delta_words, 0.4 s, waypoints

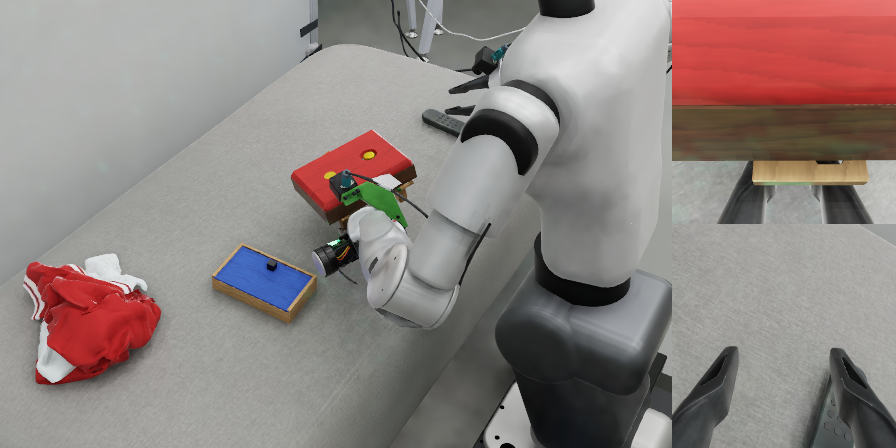R 200 792 1276, -86 39 33, 20 -34 92, 40. L 23 848 1015, -30 51 80, 85 -23 47, 14. Camera 895, 0 64 77, 100 -1 0

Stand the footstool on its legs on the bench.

R right 7 down 26 away 52 tipnear 22 cw 15 tipright 20 open 1 L left 10 down 28 away 5 tipaway 4 ccw 1 tipleft 20 close 14
